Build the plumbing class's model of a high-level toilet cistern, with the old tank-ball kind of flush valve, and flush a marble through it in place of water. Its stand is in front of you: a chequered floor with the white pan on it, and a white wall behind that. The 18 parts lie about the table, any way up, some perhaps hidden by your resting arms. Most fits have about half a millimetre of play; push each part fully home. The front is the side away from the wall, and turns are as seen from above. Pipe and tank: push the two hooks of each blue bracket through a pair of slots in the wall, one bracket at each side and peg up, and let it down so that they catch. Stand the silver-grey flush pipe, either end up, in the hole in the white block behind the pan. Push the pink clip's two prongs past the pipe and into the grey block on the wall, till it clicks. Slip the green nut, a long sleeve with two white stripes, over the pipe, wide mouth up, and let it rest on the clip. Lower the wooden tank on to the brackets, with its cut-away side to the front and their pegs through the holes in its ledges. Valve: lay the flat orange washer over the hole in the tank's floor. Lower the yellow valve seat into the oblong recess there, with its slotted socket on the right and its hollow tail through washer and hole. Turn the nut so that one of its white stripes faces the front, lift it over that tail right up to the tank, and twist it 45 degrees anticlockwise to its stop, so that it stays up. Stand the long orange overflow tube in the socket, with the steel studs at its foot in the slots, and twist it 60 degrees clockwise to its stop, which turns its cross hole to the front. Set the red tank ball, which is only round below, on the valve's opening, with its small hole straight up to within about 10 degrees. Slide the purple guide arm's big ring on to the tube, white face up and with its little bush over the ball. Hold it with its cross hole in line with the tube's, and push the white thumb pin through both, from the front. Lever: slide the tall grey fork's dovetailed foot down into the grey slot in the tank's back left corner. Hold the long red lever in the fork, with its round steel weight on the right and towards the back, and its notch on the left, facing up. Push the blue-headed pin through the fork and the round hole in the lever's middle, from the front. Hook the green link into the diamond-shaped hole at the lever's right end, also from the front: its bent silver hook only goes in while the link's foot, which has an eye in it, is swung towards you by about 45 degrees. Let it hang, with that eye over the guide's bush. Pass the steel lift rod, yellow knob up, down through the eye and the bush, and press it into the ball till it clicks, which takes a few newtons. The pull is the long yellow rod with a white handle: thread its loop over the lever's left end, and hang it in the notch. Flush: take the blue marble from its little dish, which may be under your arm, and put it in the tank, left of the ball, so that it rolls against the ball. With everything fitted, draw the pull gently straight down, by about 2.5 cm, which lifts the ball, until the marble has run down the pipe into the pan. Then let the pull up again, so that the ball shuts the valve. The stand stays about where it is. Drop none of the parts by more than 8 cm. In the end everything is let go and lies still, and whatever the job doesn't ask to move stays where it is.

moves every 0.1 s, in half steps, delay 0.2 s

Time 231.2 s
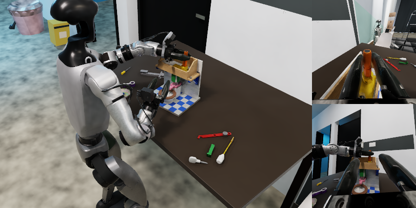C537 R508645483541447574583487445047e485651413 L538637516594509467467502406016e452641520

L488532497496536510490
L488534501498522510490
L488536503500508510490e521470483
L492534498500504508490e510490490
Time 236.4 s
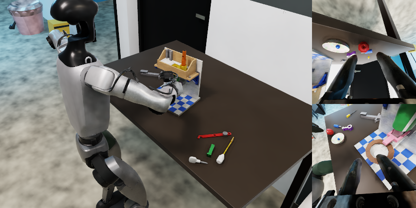C537 R509678505475565572595501532035e506632432 L439684535529576558411499546044e397623530

L492504494
L492504494
L490504494
L490504494
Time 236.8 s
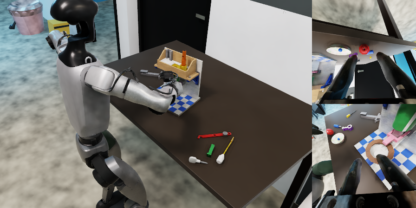C537 R509678505475565572595501532035e506632432 L439685534531575558414496551044e397624530

L492504496
L496502498
hold
hold
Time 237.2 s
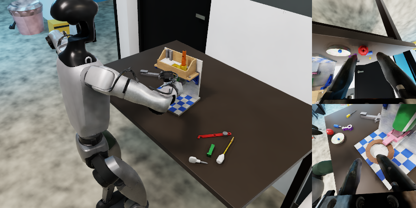C537 R509678505475565572595501532035e506632432 L438685533530576557414496551044e397624530

R498504504
R496506508502500498500
R495510512
R491510514
R491510516502498500500
R492508510
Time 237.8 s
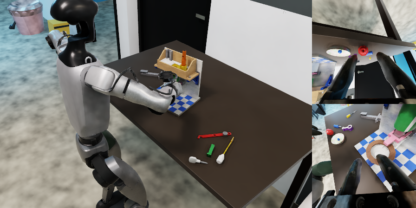C537 R508679506475565572595501532035e505633432 L437685533530576557414495551044e397624530

R494510510
R493512512
R493514514
R495512514
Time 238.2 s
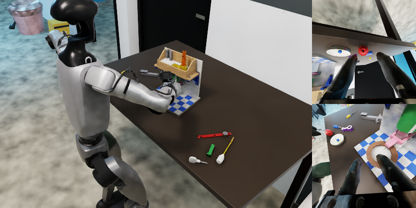C537 R507681508475564573595501532035e505634434 L437685533530576557414495551044e397624530

R496508508
R494508510
R495508512
R495510512
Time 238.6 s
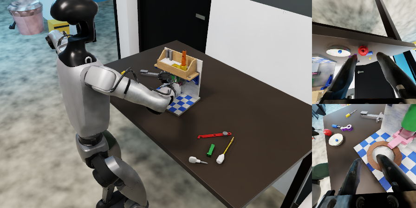C537 R506682509475564572595501532035e504635436 L437685533530576557414495551044e397624530

R496508510
R494508508
R494508506
R494506502
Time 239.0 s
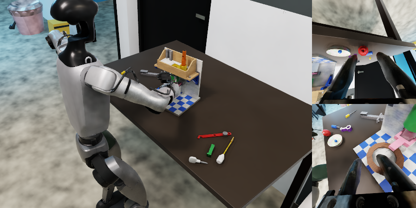C537 R506683511475563573595501532035e504636438 L437685533530576557414495551044e397624530

R496506502
R496504500
R496506500
R494504500
